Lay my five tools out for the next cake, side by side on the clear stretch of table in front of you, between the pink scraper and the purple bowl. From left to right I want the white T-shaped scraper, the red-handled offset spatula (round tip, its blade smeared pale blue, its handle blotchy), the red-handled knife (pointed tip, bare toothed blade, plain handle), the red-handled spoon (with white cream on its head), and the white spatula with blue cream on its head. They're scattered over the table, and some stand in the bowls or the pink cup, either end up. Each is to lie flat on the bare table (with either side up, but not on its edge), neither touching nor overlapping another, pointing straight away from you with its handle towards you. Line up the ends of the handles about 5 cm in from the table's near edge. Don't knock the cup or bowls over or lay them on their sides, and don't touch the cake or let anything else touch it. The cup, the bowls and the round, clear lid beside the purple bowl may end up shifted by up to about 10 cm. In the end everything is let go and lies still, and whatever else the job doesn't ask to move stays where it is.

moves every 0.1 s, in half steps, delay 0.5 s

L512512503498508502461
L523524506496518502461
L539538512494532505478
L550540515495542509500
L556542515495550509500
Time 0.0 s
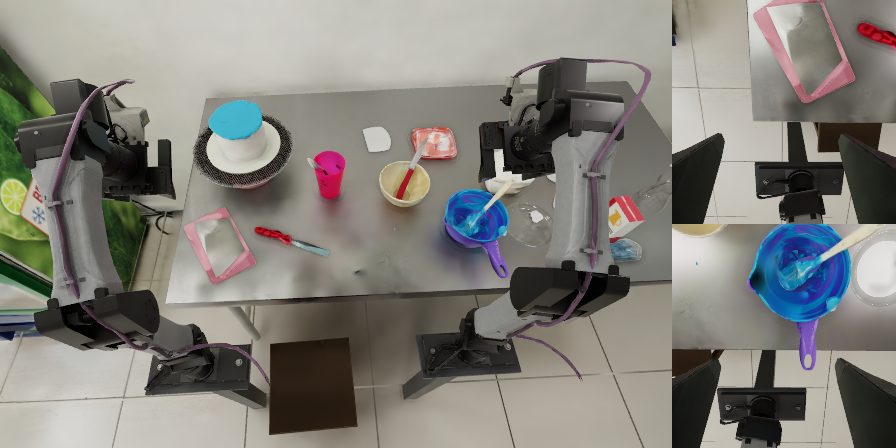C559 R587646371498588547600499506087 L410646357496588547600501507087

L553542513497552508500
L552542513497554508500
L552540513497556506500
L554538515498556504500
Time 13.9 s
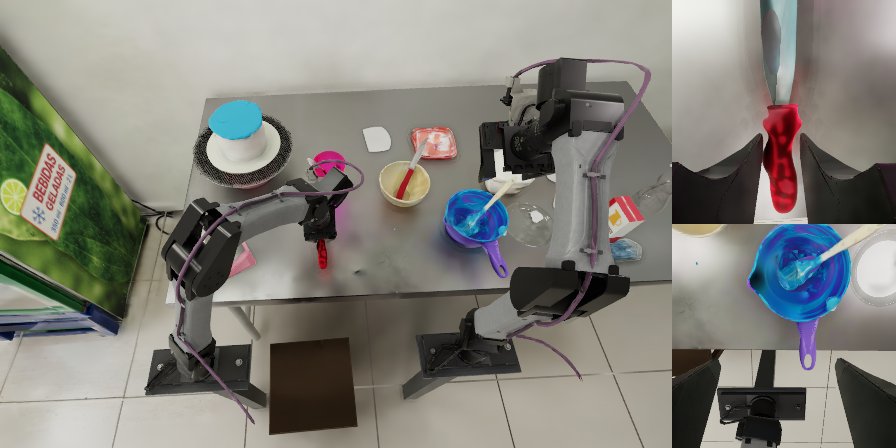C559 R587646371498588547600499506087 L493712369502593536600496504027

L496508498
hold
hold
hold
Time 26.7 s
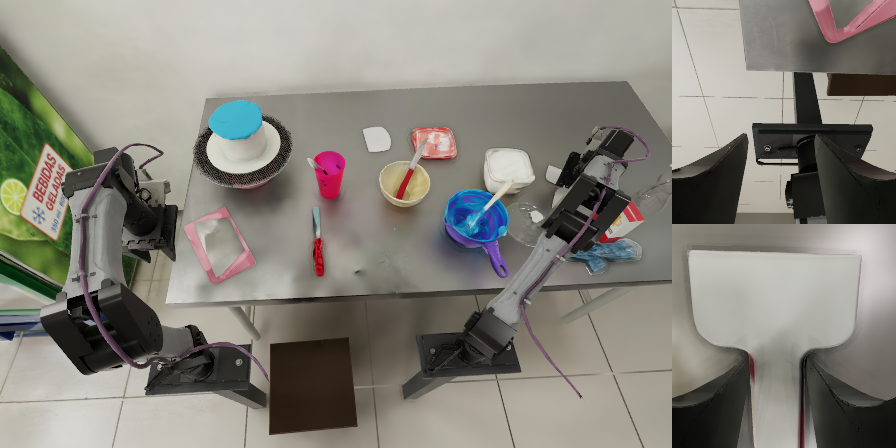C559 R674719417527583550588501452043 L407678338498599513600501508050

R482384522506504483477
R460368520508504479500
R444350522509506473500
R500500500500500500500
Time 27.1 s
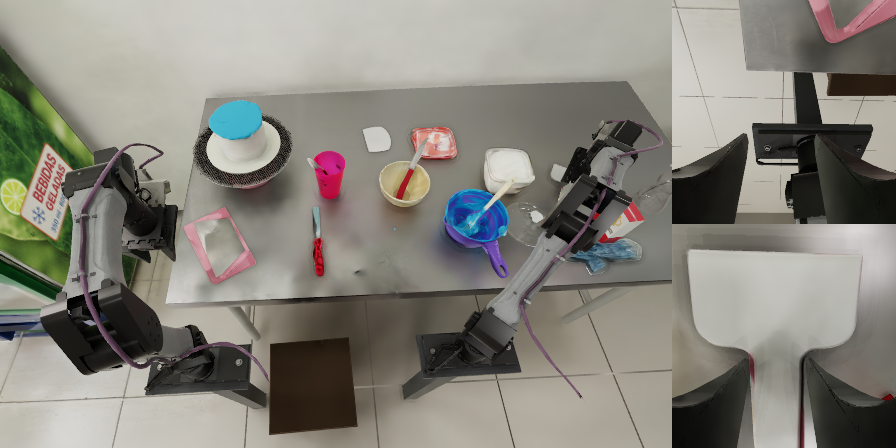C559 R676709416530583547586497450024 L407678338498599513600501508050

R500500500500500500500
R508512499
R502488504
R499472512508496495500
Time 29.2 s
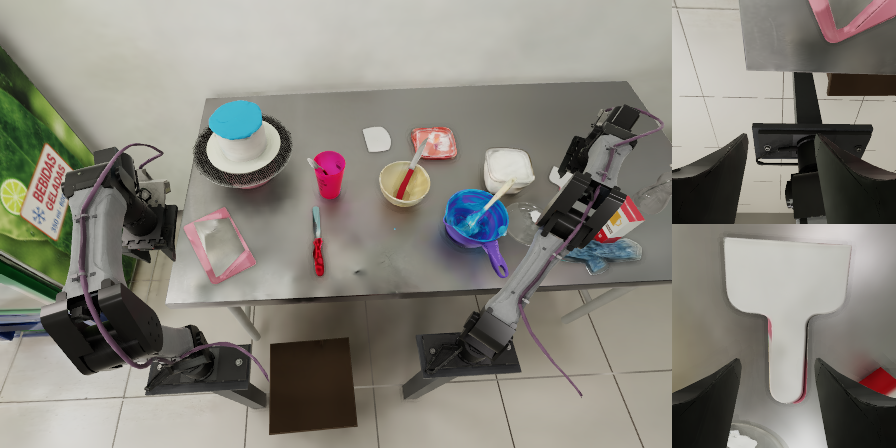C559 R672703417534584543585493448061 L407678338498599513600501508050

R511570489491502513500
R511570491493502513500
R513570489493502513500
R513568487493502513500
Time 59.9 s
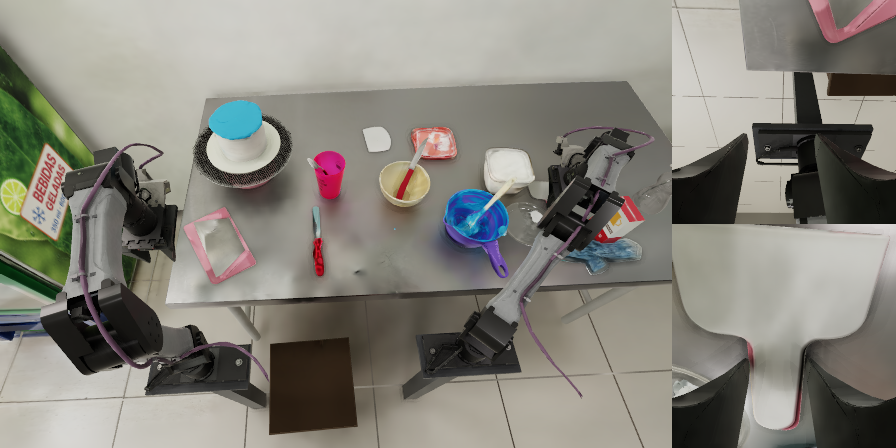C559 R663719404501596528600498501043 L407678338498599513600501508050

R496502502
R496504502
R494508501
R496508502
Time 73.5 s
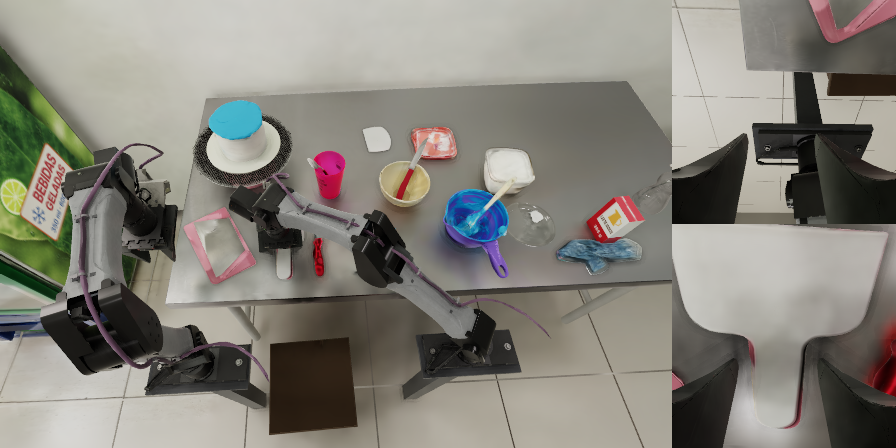C559 R467719365499595530599498510060 L407678338498599513600501508050

R544420538504472522500
R537434533504462524500
R527438526507456525500
R520442516509450527500
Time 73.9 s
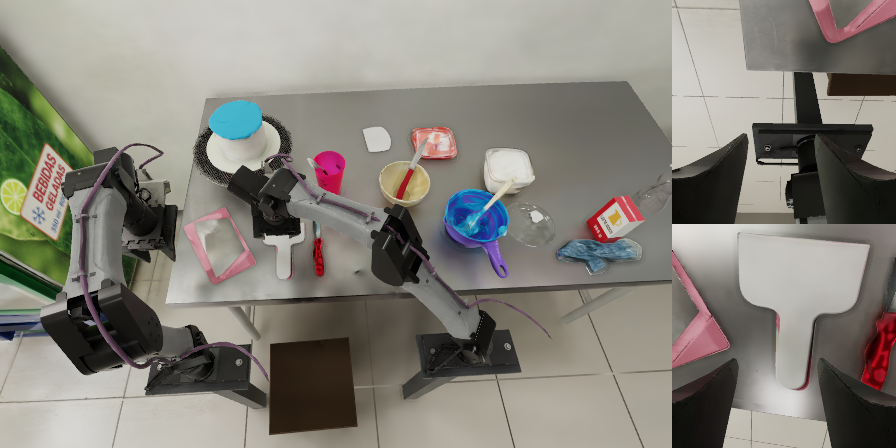C559 R465697367480590538598515515060 L407678338498599513600501508050

R515446513511446527500
R515450509513444527500
R517452506514444525500
R519452506516444525500
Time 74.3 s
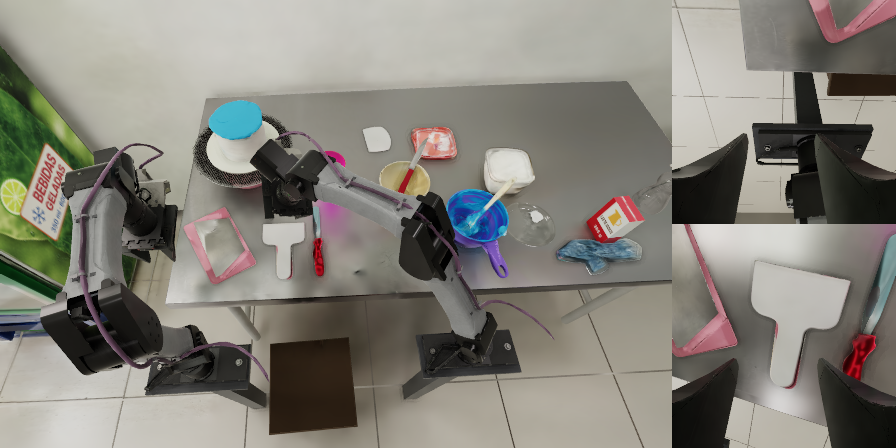C559 R470688374465585539593526527060 L407678338498599513600501508050

R521450506520442524500
R525450508522442522500
R529452509524442520500
R532452515526440520500
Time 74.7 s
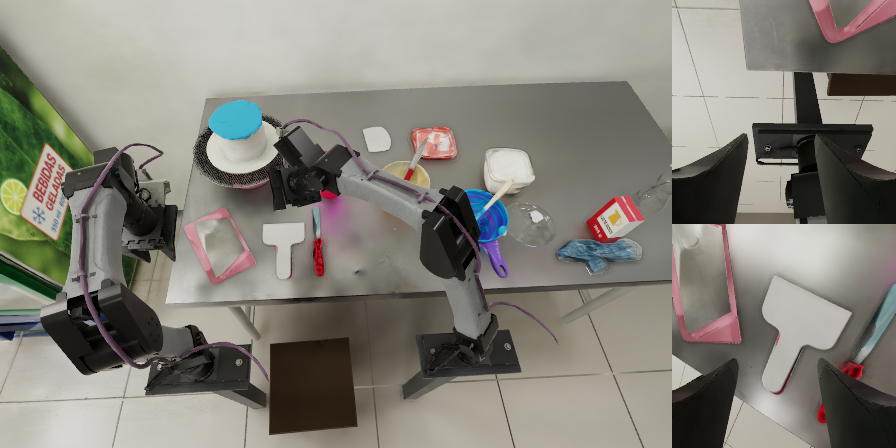C559 R471684378446577535581535547060 L407678338498599513600501508050

R534450519528440519500
R535448525532440519500
R535444529534440521500
R533438533536442523500
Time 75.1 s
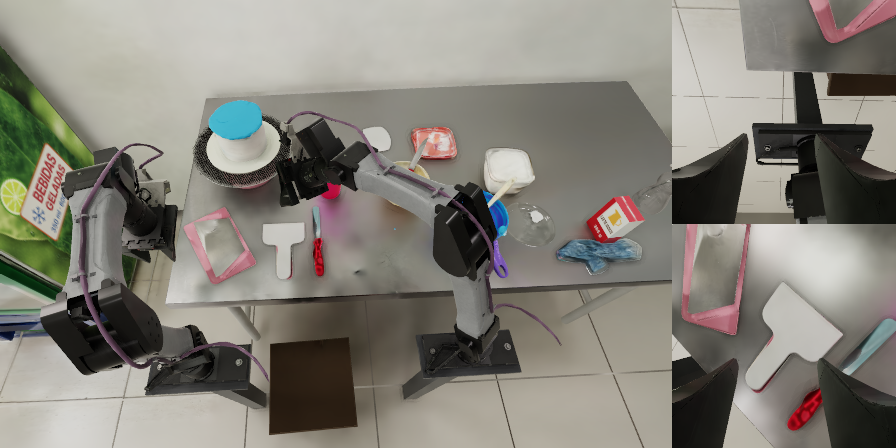C559 R475681381433569527564537567060 L407678338498599513600501508050

R532434541539442524500
R529434547543444526500
R527448550543446526500
R529464551541448526500
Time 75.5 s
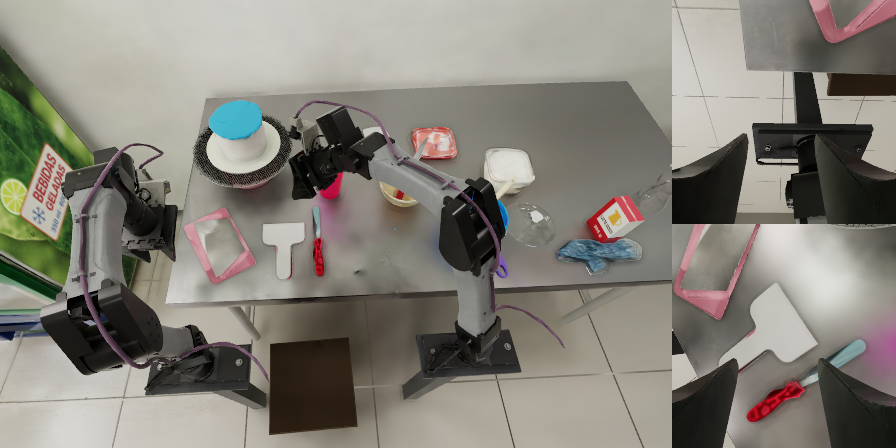C559 R481680387424563517544531584060 L407678338498599513600501508050

R531468553541450526500
R530482559541454526500
R524492558539458526500
R514496541528466521500
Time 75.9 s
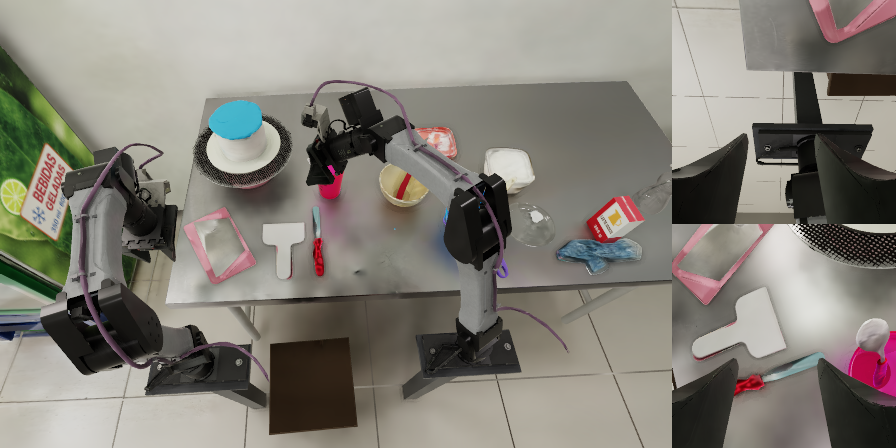C559 R488671395415552508519516597060 L407678338498599513600501508050

R505506530520474518500
R500506524516480517500
R500506524513484515500
R503504526511486513500
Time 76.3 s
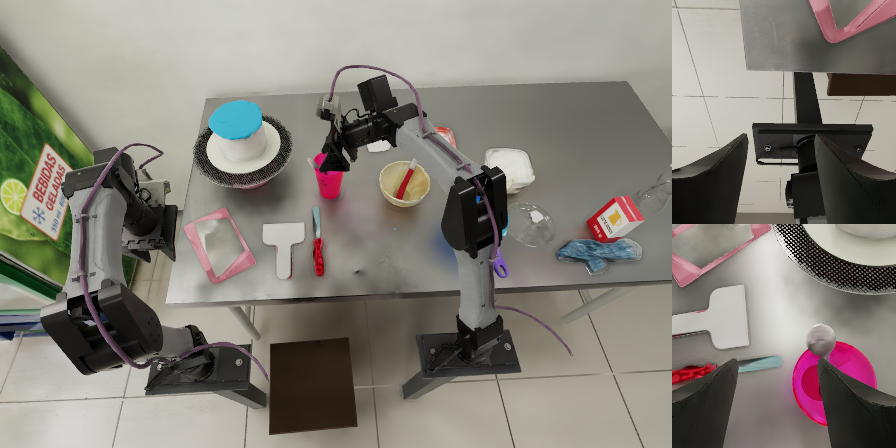C559 R493671404411545502503501600060 L407678338498599513600501508050

R504496522509490511500
R502492518507492511500
R502492516505492512500
R502498516503492512500
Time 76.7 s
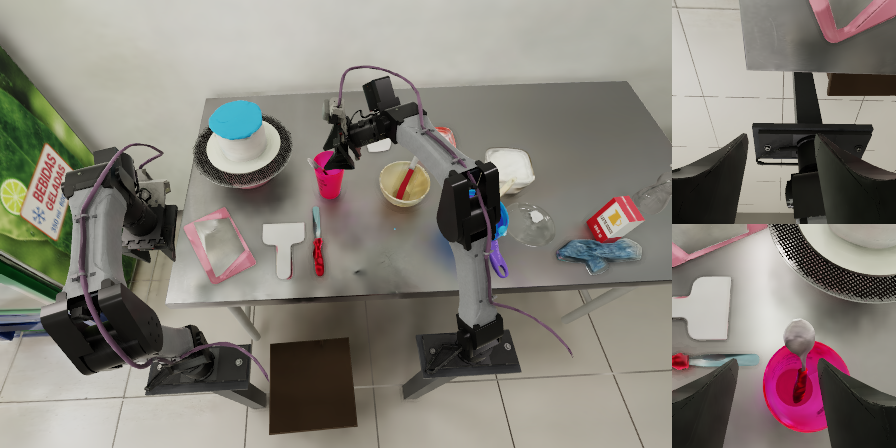C559 R493676407410543497495495600060 L407678338498599513600501508050

R502504518503492510500
R502504520503494510500
R502498518503494510500
R504490516503494510500
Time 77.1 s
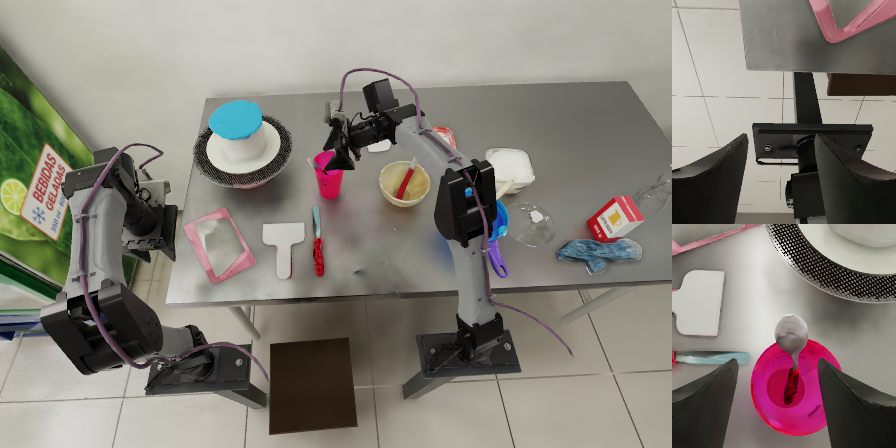C559 R493678409409542497493493599060 L407678338498599513600501508050

R503486514503494512500
R505484512503494512500
R505484510503494510500
R505486510501494510500
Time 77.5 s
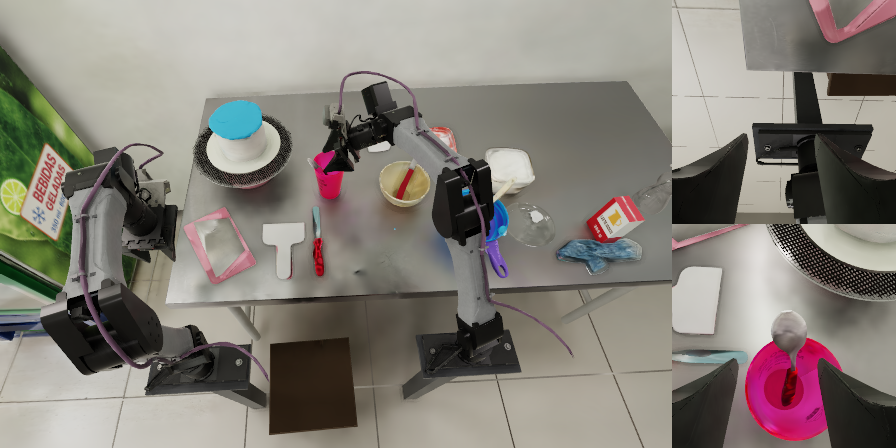C559 R493681410409542496492493599060 L407678338498599513600501508050

R505488508501496508500
R502494500499496506500
hold
hold
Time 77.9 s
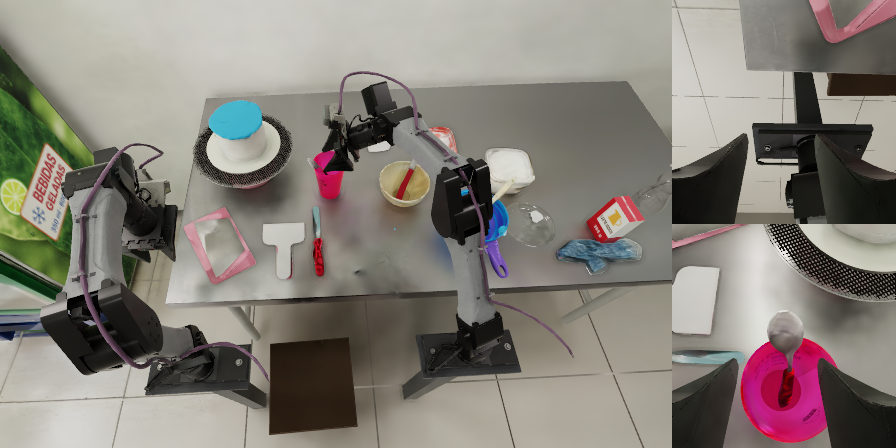C559 R493681411409541496492492599060 L407678338498599513600501508050

hold
hold
hold
hold
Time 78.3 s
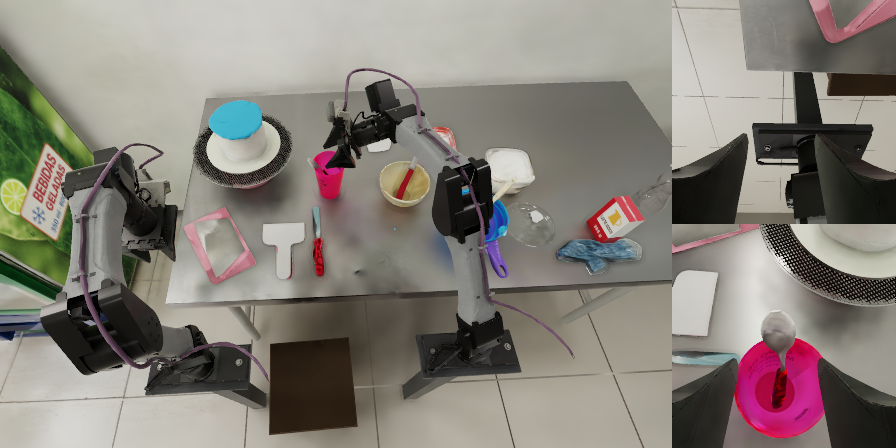C559 R494679412408538494490491599060 L407678338498599513600501508050

R492506501504498498490
R482512500506496497490
R474516499510492497494
R468520497510490497500
R461518494512488497500
R461516492512490497500
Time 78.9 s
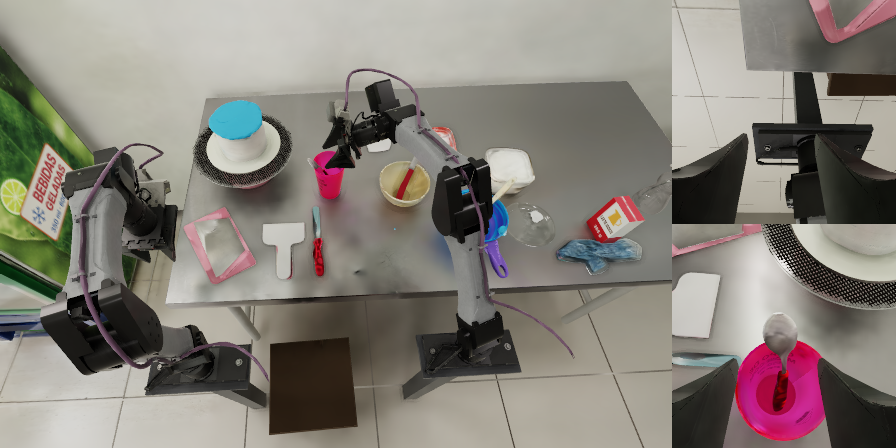C559 R493679412407537494489491599054 L407678338498599513600501508050

R469512491510492497500
R475512494508494497500
R478512496508496497500
R482514496506496497500
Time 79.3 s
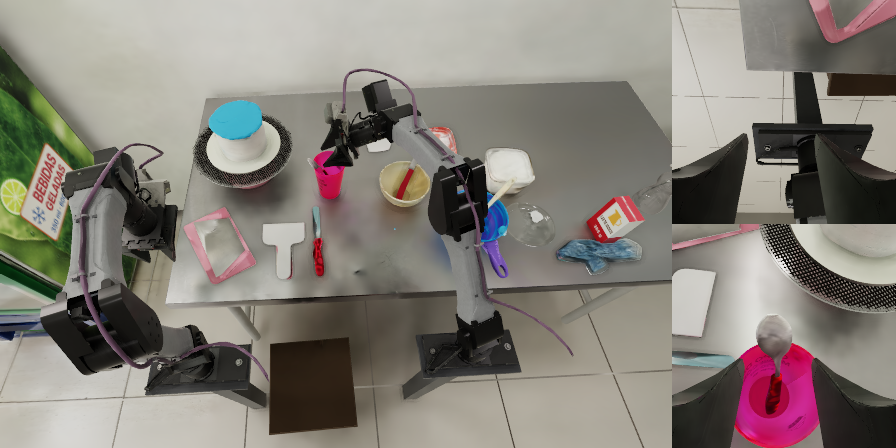C559 R490682413408538491485487598051 L407678338498599513600501508050

R482516496504498496500
R480516498
R480516496
R480516496
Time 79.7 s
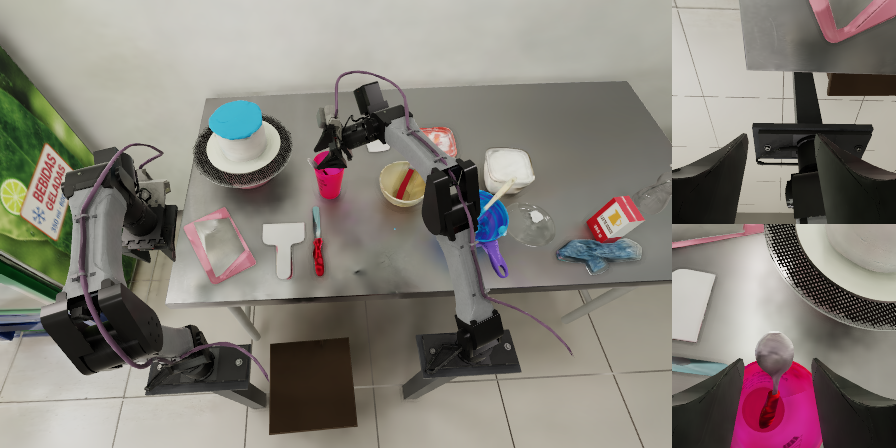C559 R488683412408538489482485597051 L407678338498599513600501508050

R484514498
R488512497
R490512499
R490512499
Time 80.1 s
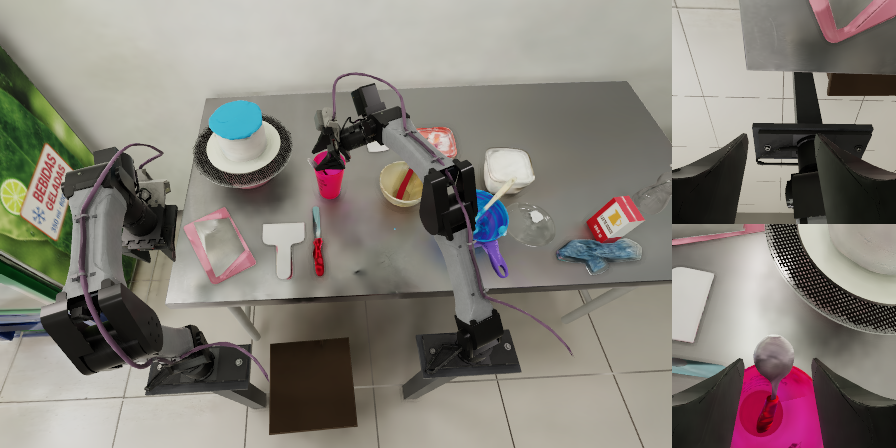C559 R486684412408538488481484597051 L407678338498599513600501508050

R490512499
R490510499
R490506497
R494506497
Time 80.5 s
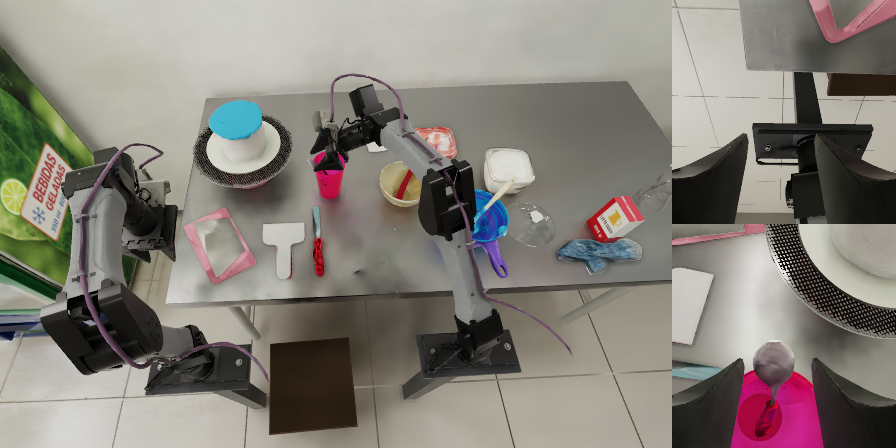C559 R485685412408538488481483597051 L407678338498599513600501508050

R498506498
R502504500
R502504500
R502504498
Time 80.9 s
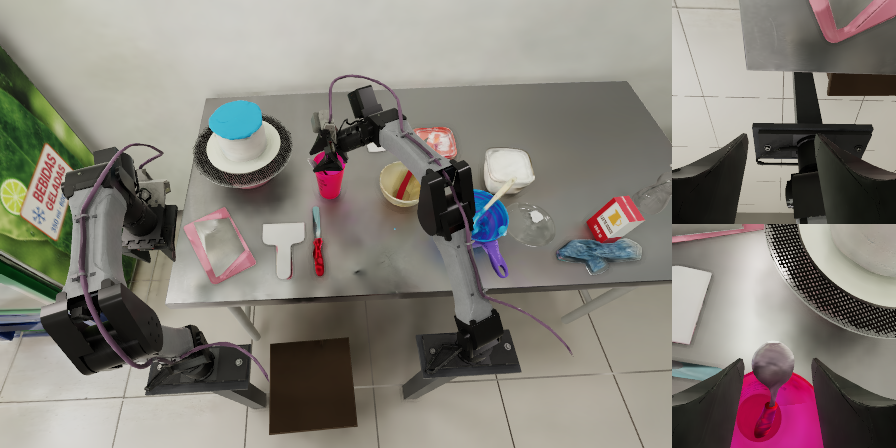C559 R484685412409539489481482597051 L407678338498599513600501508050

R502504498
R502504498
R502504498
R502504498
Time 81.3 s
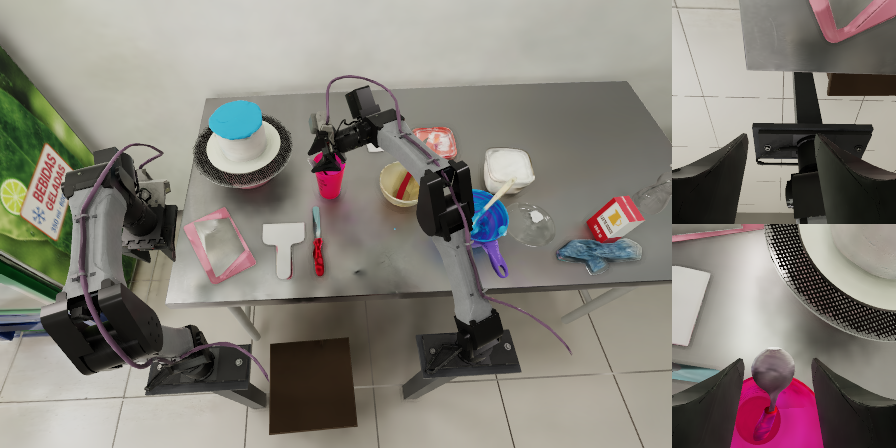C559 R484686412409540489481482597051 L407678338498599513600501508050

R502504498
R502504498
R502504498
hold
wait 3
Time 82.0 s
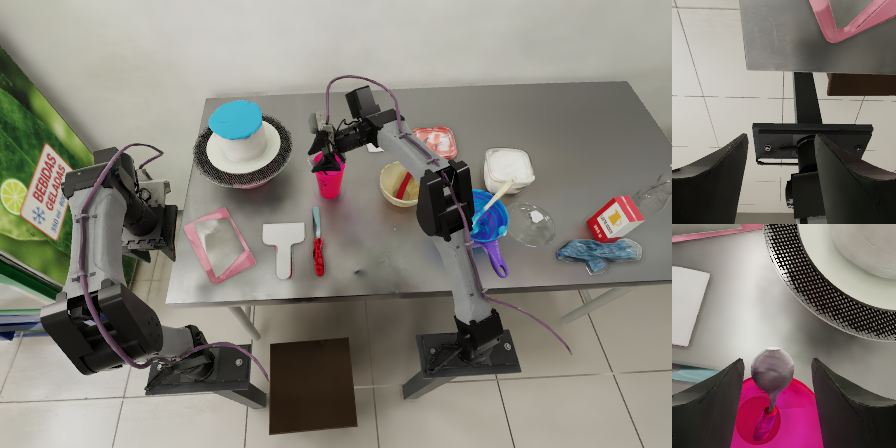C559 R484686412409540489481483597051 L407678338498599513600501508050

R498500498500500502491
R493502495502500502491
R497502494500500500495
hold
R504496502504504496500
R504496502504504496500
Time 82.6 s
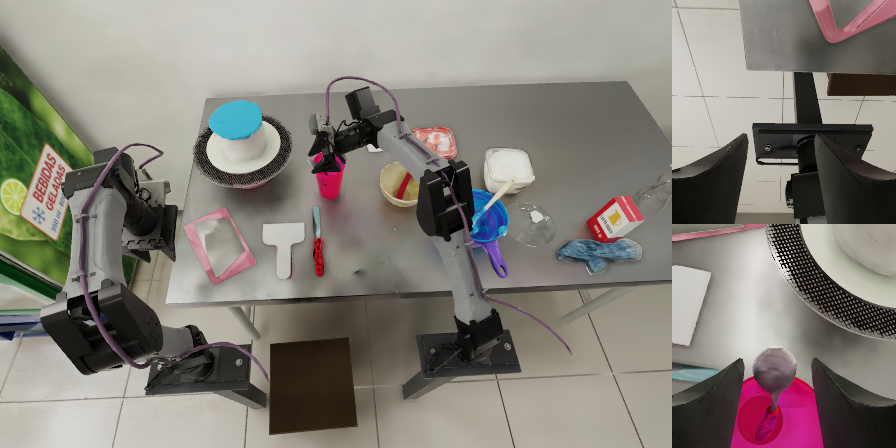C559 R484686412409539489481483597048 L407678338498599513600501508050

R504496502504504496500
R504494504
R505492506
R505492506
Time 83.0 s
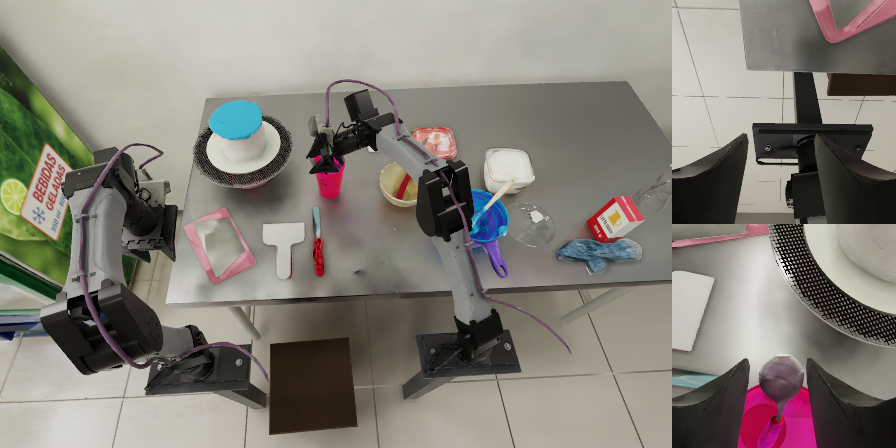C559 R483687411408538487480484597043 L407678338498599513600501508050

R504492504
R502492502
R502494500
R500494498
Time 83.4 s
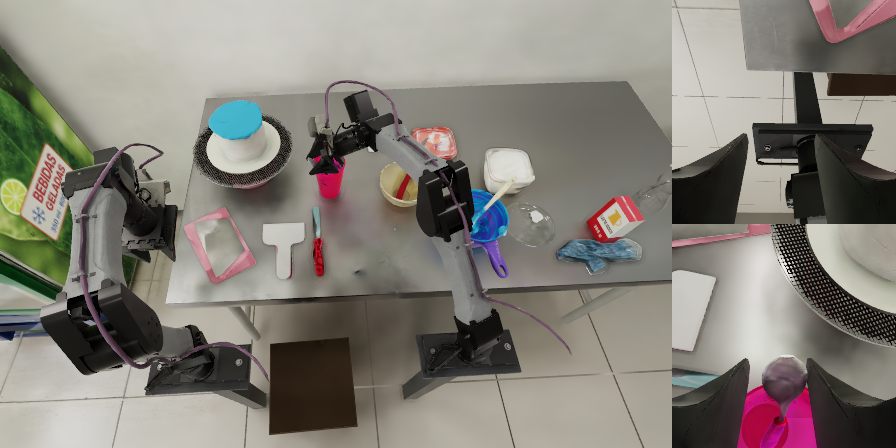C559 R483687411409539488480484597043 L407678338498599513600501508050

R500494498
R500494498
R500494498
R500494498
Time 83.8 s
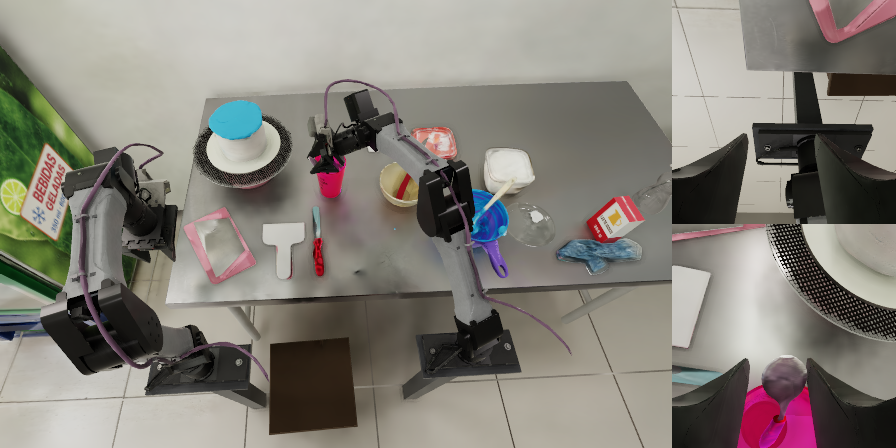C559 R483687411409540490481483597043 L407678338498599513600501508050

R500494498
R500494498
R500494498
R500494498
R500494500
R500494498
R498494500
R498494500
R498494500
R498494498500498502460
R496492498500498502460
R496492500500498502472
R496492502502498502472
R496492504502500502472
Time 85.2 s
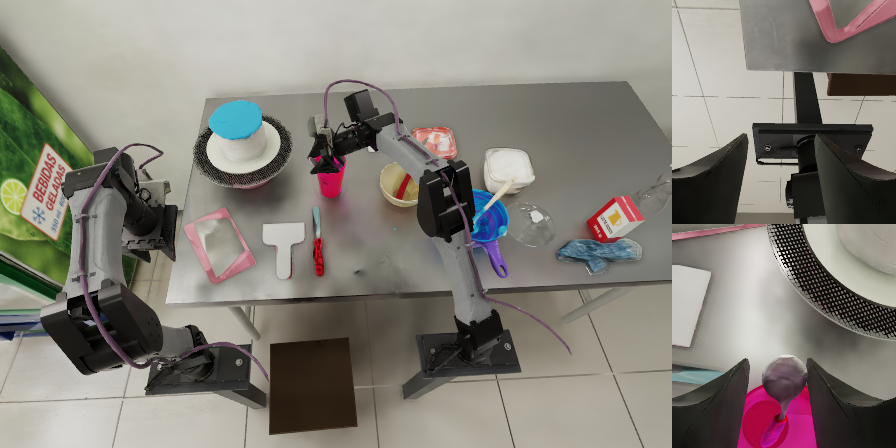C559 R483688411409540490482483597043 L407678338498599513600501508050

R496492504
R496492504
R496492504
R498492504
